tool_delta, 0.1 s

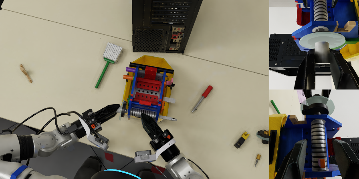R 26 774 180, -59 -2 81, 1 -100 -1, 37. L -51 775 210, 86 0 51, 0 100 -1, 18. Camera 942, 0 95 32, 100 0 0

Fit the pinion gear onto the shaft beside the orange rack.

R500500500500500500501 L503499503500501501482
